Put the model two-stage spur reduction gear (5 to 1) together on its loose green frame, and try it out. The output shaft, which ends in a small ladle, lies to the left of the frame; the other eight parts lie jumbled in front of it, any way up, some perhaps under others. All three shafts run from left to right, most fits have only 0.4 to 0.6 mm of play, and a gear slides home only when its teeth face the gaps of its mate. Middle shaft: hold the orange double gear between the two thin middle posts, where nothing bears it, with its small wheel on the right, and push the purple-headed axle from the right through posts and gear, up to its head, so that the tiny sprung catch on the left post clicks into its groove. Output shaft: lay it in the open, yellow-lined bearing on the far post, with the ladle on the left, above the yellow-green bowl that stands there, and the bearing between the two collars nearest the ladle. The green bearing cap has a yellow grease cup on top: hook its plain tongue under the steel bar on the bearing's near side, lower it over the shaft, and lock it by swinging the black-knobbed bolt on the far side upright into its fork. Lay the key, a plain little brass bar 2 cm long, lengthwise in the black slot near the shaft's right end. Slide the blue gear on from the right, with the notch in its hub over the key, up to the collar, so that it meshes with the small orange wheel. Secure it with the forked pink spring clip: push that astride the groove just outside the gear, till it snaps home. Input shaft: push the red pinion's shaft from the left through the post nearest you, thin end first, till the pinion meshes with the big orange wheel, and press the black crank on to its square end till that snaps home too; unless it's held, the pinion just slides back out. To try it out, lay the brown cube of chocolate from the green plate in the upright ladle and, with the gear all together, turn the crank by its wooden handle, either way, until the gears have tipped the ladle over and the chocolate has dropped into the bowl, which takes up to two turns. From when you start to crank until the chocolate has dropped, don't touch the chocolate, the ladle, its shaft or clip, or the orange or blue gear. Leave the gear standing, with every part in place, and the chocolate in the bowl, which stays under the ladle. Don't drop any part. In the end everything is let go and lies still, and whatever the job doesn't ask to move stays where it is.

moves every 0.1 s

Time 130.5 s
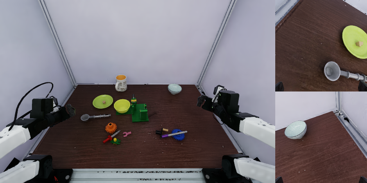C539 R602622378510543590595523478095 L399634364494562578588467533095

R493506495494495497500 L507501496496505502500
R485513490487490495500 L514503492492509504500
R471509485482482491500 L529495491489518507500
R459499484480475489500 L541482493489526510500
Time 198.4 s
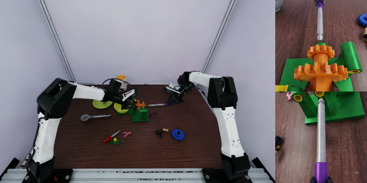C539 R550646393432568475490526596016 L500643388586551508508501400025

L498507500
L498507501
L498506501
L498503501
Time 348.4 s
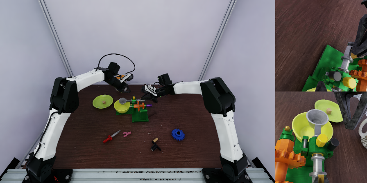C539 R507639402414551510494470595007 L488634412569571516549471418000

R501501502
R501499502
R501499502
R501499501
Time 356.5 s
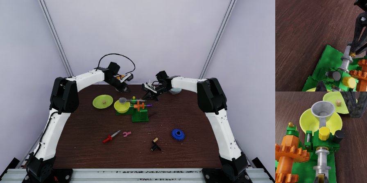C539 R508641402419558495489493599007 L488634412569571516549471418000

R499499501501499501507
R499499501501500501506
R498498504503500501500
R498499504503500500500
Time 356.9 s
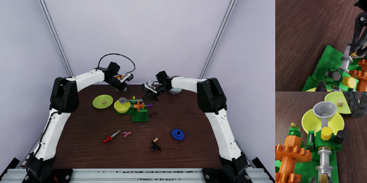C539 R508641401418557494489495599014 L488634412569571516549471418000

R498498504503500500500
R498498504
R499498504
R499498504
R499498504
R499498504
R499498504
R500498503
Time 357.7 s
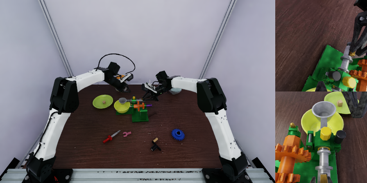C539 R508641401418557494488494599014 L488634412569571516549471418000

R499498503
R499498503
R500499502
R500499502
R500499502
hold
R500499502
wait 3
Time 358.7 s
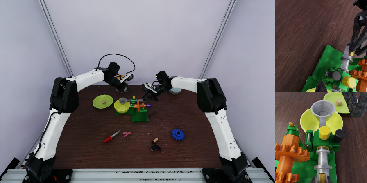C539 R509641402419558495489493599014 L488634412569571516549471418000

hold
R500498499
R499497498
R499497498
R499496497499499502508
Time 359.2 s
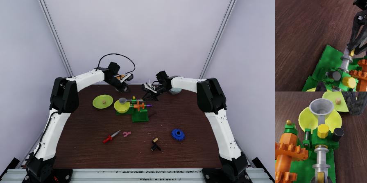C539 R509642402419559496490493599015 L488634412569571516549471418000

R499496497499499502508
R499495497499499502506
R498490496500498503500
R497485496500498504500
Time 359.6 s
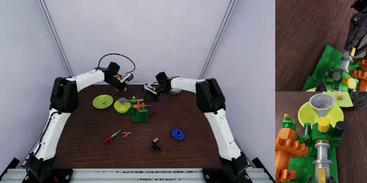C539 R509645402421561495490495599022 L488634412569571516549471418000

R497483496500498504500
R501478495500497504500
R505473495500497504500
R514468494497499502500
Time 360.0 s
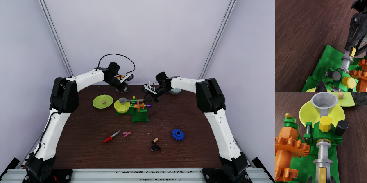C539 R510645402421561494489495599022 L488634412569571516549471418000

R522463494495502501500
R533463487483513495534
R539462479473522489534
R541462464464533481522
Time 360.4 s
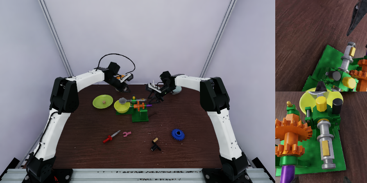C539 R520643400426567493503513599055 L488634412569571516549471418000

R540463453458540476500
R543474443454547472500
R544481440455552469500
R547490437458555466500
